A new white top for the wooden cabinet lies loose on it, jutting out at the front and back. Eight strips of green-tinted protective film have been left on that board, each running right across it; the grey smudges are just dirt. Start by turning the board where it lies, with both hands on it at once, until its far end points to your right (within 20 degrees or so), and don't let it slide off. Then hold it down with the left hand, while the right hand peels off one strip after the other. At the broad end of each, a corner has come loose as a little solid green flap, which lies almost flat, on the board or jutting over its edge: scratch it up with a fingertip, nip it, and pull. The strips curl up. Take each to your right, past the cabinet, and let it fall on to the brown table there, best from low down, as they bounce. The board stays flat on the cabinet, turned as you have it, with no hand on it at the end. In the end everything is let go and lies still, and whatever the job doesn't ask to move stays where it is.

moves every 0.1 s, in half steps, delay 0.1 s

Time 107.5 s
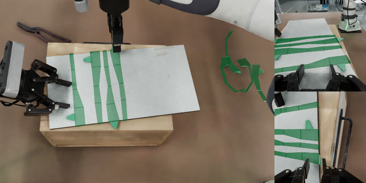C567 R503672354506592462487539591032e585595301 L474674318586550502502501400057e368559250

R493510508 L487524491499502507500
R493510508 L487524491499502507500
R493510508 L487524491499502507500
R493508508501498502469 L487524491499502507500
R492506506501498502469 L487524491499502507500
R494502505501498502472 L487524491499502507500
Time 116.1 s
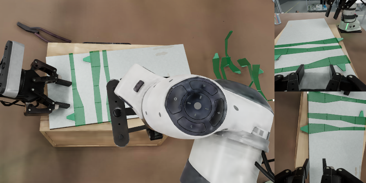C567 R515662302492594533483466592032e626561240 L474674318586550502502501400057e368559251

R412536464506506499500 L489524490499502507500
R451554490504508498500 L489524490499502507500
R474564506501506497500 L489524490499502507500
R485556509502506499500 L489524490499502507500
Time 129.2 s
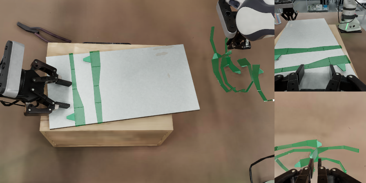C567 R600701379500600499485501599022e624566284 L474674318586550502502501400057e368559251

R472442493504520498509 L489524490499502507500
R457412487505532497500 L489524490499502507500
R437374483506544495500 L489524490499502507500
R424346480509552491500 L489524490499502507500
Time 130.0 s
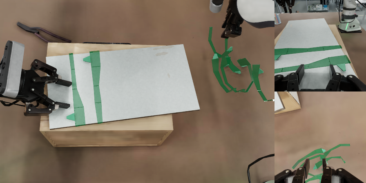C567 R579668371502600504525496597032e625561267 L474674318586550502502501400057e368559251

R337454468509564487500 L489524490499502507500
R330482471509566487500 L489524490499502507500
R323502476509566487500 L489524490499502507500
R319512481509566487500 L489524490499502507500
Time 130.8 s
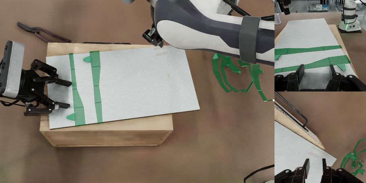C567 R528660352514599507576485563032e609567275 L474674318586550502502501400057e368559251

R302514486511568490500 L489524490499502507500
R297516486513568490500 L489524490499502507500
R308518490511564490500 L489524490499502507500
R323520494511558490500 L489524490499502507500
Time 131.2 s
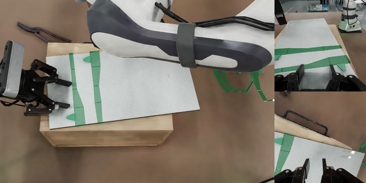C567 R502660344520598506590479537032e592578283 L474674318586550502502501400057e368559251

R367520513509544496500 L489524490499502507500
R390520534512534501500 L489524490499502507500
R413520541511528504500 L489524490499502507500
R446540536507522501500 L489524490499502507500
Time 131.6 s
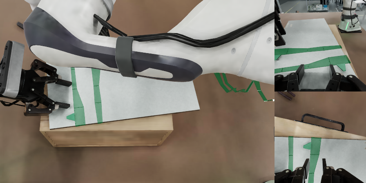C567 R485663341524597504595476522032e576593287 L474674318586550502502501400057e368559251

R465564529506516499500 L489524490499502507500
R479566525505512497500 L489524490499502507500
R485554525506508499500 L489524490499502507500
R486540526507508501500 L489524490499502507500
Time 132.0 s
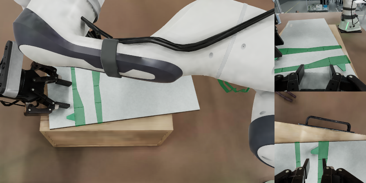C567 R483669341525597502595475519032e572600289 L474674318586550502502501400057e368559251

R484532527508506503500 L489524490499502507500
R486530526508506503500 L489524490499502507500
R486532526508506503500 L489524490499502507500
R488530526509506500500 L489524490499502507500
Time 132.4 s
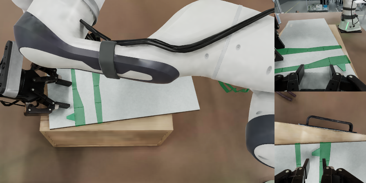C567 R482671341525597502595476519032e572601289 L474674318586550502502501400057e368559251

R489528525509506500500 L489524490499502507500
R489526525509506500500 L489524490499502507500
R489524525508506503500 L489524490499502507500
R489522525508506503500 L489524490499502507500
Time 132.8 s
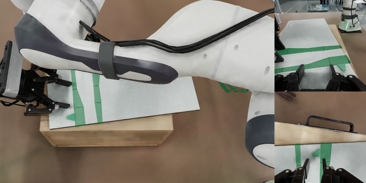C567 R482672342525597503595475518032e571601289 L474674318586550502502501400057e368559251

R491520519507506501500 L489524490499502507500
R495514513 L489524490499502507500
R497508508 L489524490499502507500
R496504506 L489524490499502507500
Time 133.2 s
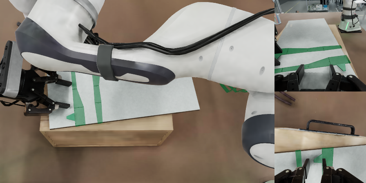C567 R481674344524597505596475515031e571602289 L474674318586550502502501400057e368559251

R497504504 L489524490499502507500
R496504502 L489524490499502507500
R498504501 L489524490499502507500
R498504501 L489524490499502507500
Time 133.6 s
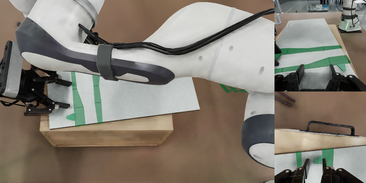C567 R481674344524597505596475515031e571602289 L474674318586550502502501400057e368559251

L489524490499502507500
L489524490499502507500
R501504497 L489524490499502507500
R501504497 L489524490499502507500
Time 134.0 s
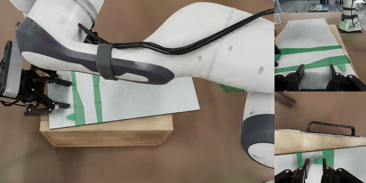C567 R481674345524597505596476514031e571603290 L474674318586550502502501400057e368559251

R501504497 L489524490499502507500
R501504497 L489524490499502507500
R501500497 L489524490499502507500
R500498500 L489524490499502507500
R504498500 L489524490499502507500
R509500500 L489524490499502507500
R513500500 L489524490499502507500
R518500500 L489524490499502507500
R521500501 L489524490499502507500
R523500502 L489524490499502507500
R525500502 L489524490499502507500
R528500503 L489524490499502507500
R528500503 L489524490499502507500
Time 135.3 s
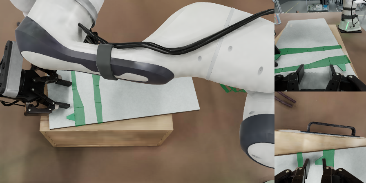C567 R481674345524597506596476514031e571603290 L474674318586550502502501400057e368559251

R527500501 L489524490499502507500
R527500501 L489524490499502507500
R526500499 L489524490499502507500
R525500497 L489524490499502507500
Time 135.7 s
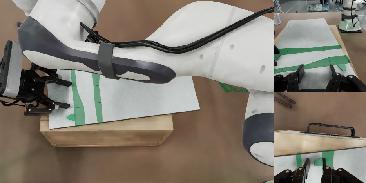C567 R482674346523597506596476514031e572601290 L474674318586550502502501400057e368559251

R521502493 L489524490499502507500
R513502485 L489524490499502507500
R506502484 L489524490499502507500
R504502485 L489524490499502507500
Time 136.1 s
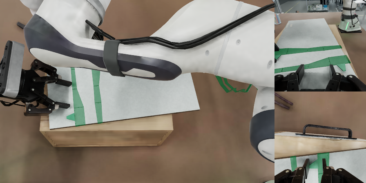C567 R484674347523597506596476514032e574599290 L474674318586550502502501400057e368559251

R503502488 L489524490499502507500
R502502490 L489524490499502507500
R501502493 L489524490499502507500
R502502495 L489524490499502507500
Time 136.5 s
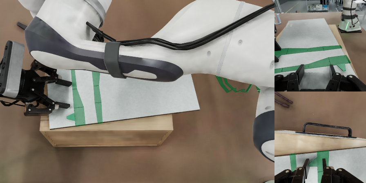C567 R484674346524597506596476515032e574598290 L474674318586550502502501400057e368559251

R502502495 L489524490499502507500
R500502496 L489524490499502507500
R500502496 L489524490499502507500
L489524490499502507500
R500500500 L489524490499502507500
R501500502 L489524490499502507500
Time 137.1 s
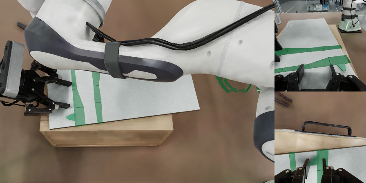C567 R484674345524597505596475515032e574598289 L474674318586550502502501400057e368559251

R502498504 L489524490499502507500
R502494504 L489524490499502507500
R503492505 L489524490499502507500
R504488505 L489524490499502507500
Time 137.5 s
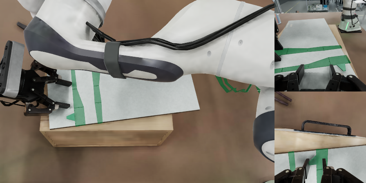C567 R485674345525597505596475515032e574598289 L474674318586550502502501400057e368559251

R505486506 L489524490499502507500
R506484508 L489524490499502507500
R504482509 L489524490499502507500
R505480511 L489524490499502507500
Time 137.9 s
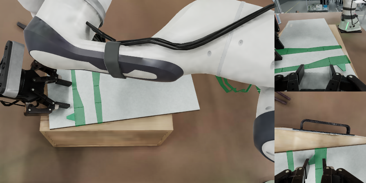C567 R486674344526597504595474515032e574598289 L474674318586550502502501400057e368559251

R503482512 L489524490499502507500
R503482512 L489524490499502507500
R501484511 L489524490499502507500
R501484511 L489524490499502507500
R501484511 L489524490499502507500
R501484511 L489524490499502507500
R501486511 L489524490499502507500
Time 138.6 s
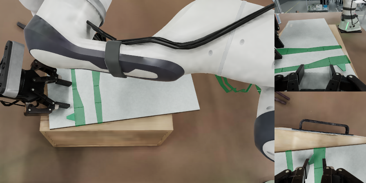C567 R486672345526597504595474515032e574597289 L474674318586550502502501400057e368559251

R499490507 L489524490499502507500
R497498504 L489524490499502507500
R496502502 L489524490499502507500
R494506501 L489524490499502507500
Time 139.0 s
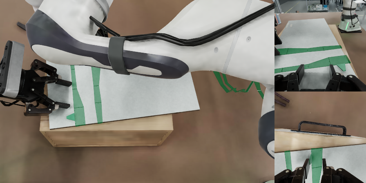C567 R487671345525597505596474515032e575596289 L474674318586550502502501400057e368559251

R495506503 L489524490499502507500
R495504503 L489524490499502507500
R496500502 L489524490499502507500
L489524490499502507500
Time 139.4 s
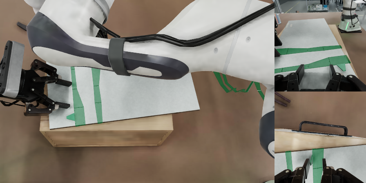C567 R486671345524597505596475515032e575596289 L474674318586550502502501400057e368559251

L489524490499502507500
L489524490499502507500
R494506501 L489524490499502507500
R487512500 L489524490499502507500
R487512500 L489524490499502507500
R487514500 L489524490499502507500
R487512500 L489524490499502507500
R487512500 L489524490499502507500
R487510500 L489524490499502507500
R487510500 L489524490499502507500
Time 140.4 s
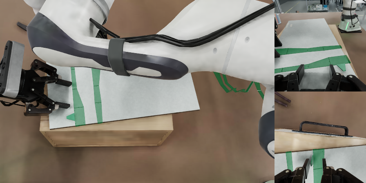C567 R486672345524597505596475515032e575596289 L474674318586550502502501400057e368559251

R487508500500500500469 L489524490499502507500
R489506501500500500469 L489524490499502507500
R492502502500500500472 L489524490499502507500
R498498501500500500481 L489524490499502507500
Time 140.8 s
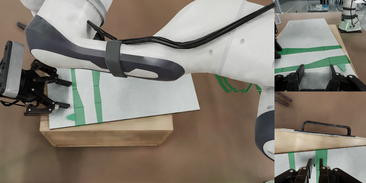C567 R484674345524597505596476516010e574598290 L474674318586550502502501400057e368559251

R503496501500500500491 L489524490499502507500
R503496501 L489524490499502507500
R503496501 L489524490499502507500
R503496501 L489524490499502507500
R503496501 L489524490499502507500
R503496501 L489524490499502507500
R503496501 L489524490499502507500
R503496501 L489524490499502507500
R503486501 L489524490499502507500
R503476501 L489524490499502507500
R503460501 L489524490499502507500
R502442499 L489524490499502507500
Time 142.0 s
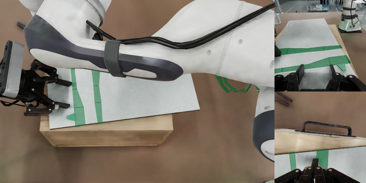C567 R484673345524597504596476515002e574598289 L474674318586550502502501400057e368559251

R513422500500500504498 L489524490499502507500
R526412503 L489524490499502507500
R576424516500500504498 L489524490499502507500
R624440530499498507498 L489524490499502507500
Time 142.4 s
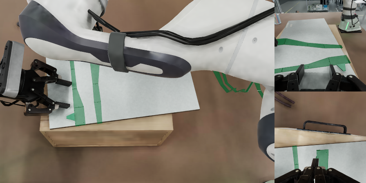C567 R485661344521598504596478515003e578593288 L474674318586550502502501400057e368559251

R674466542499498507498 L490524487499502507500
R707488536497500508498 L490524487499502507500
R723506520496500506498 L490524487499502507500
R727516504496498506498 L490524487499502507500
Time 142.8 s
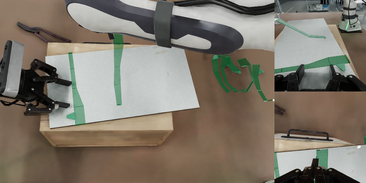C567 R507655355516599504598483514003e593579286 L474674318586550502502501400057e368559251

R726520496498498505498 L490524487499502507500
R721518496499498507498 L490524487499502507500
R717518496500498509498 L490524487499502507500
R713520498501498511498 L490524487499502507500
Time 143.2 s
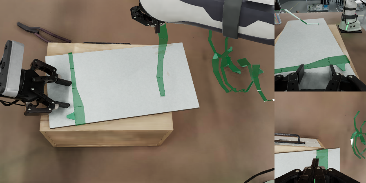C567 R536655360514599502598486514003e611567277 L474674318586550502502501400057e368559251

R705538499499498512498 L490524487499502507500
R699556500499498512498 L490524487499502507500
R675594498499498512498 L490524487499502507500
R655622496499496512498 L490524487499502507500
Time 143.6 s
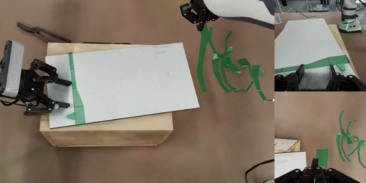C567 R566660365509600502599491514003e622562268 L474674318586550502502501400057e368559251

R621656490498496510498 L490524487499502507500
R593676487498496510498 L490524487499502507500
R570688485498498510498 L490524487499502507500
R556694487498498510498 L490524487499502507500
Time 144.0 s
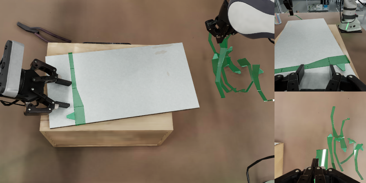C567 R582682367504600502599496515003e624562270 L474674318586550502502501400057e368559251

R544680490497498508498 L490524487499502507500
R539662493497498508498 L490524487499502507500
R531622495498498505498 L490524487499502507500
R523588493 L490524487499502507500
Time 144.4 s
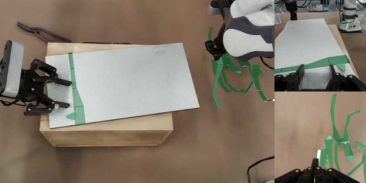C567 R588706367500600501599500515003e621565280 L474674318586550502502501400057e368559251

R514550491 L490524487499502507500
R508526489 L490524487499502507500
R506512489 L490524487499502507500
R506508489 L490524487499502507500
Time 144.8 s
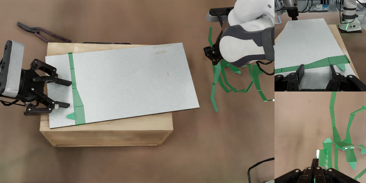C567 R589711368500600501599500515003e620567284 L474674318586550502502501400057e368559251

R507508488 L490524487499502507500
R507508486 L490524487499502507500
R507508486 L490524487499502507500
R506506489 L490524487499502507500
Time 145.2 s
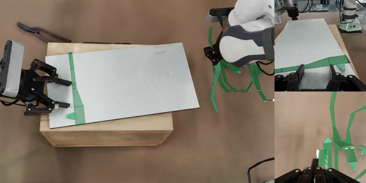C567 R589712367499600501599501516003e620567284 L474674318586550502502501400057e368559251

R503504492 L490524487499502507500
R500500496 L490524487499502507500
R499498498 L490524487499502507500
R497496499 L490524487499502507500
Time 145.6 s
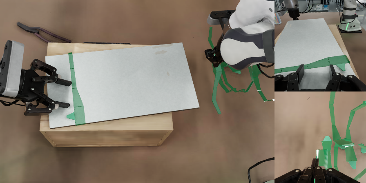C567 R590713366499600501599501516003e620567284 L474674318586550502502501400057e368559251

R497496499 L490524487499502507500
R497496499 L490524487499502507500
R499496498 L490524487499502507500
L490524487499502507500
L490524487499502507500
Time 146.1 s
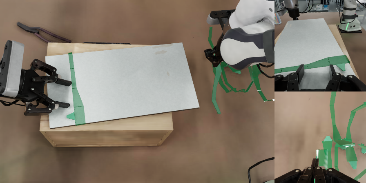C567 R589712366499600501599501516003e620567284 L474674318586550502502501400057e368559251

L490524487499502507500
L490524487499502507500
L490524487499502507500
R500498500498500501529 L491518491499502507500
R500498500498500501529 L495514494499502507500
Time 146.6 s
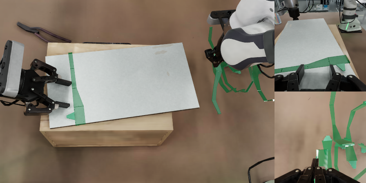C567 R589712366499600501599501516005e620567284 L474674318586550502502501400057e368559251

R497484499500500500527 L496506497499502507500
R496470497499500498518 L500498500499502507500
R490430493498500496509 L500480500501510506500
R488396488499500494500 L501462502500516504500
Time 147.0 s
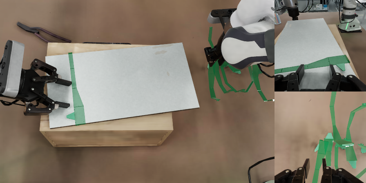C567 R589709366498600501599502516032e622566281 L474674318586551501500501400057e368559251

R481350487500500491500 L487450535499530503500
R477318484501502488500 L474436572496540497500
R464306475503502488500 L460440613494550492484
R452304467502502486500 L453454641493554490484
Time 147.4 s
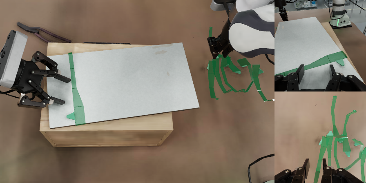C567 R585686364500600501599500517032e625562269 L470670323583553485480503402054e370560256

R419338449502502486500 L467494619493540494486
R390370439501502484500 L484530589495528498500
R362422426501502484500 L504536547496518500500
R346462422501504484500 L512518521497512499500
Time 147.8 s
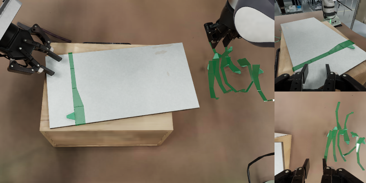C567 R569663354504600503598496518032e628560257 L464674338581551471466500406040e378562268

R500500500500500500500 L500500500500500500500
R500500500500500500500 L500500500
R530502521
R507498510
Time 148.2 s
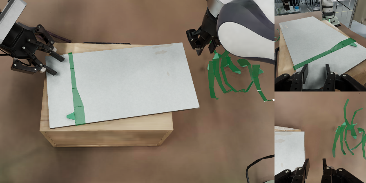C567 R564662350505600503598495518032e627560255 L465674338581550470465500406040e381564271

R494498501
R494500501
R494500501
R494502501
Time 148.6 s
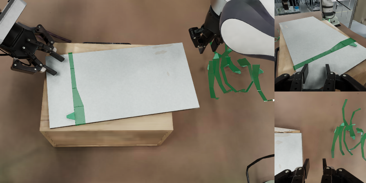C567 R564662350505600503598495518032e627560255 L465674338581550470465500406040e381564271

R494502501
R495502503
R497502504
R498502505
R500502504
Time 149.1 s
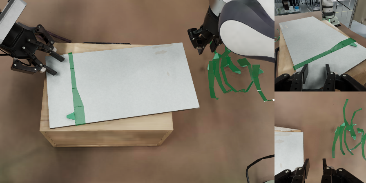C567 R563662349505600503598495519032e627560255 L465674338581550470465500406040e381564271

R500502504
R500502504
hold
hold
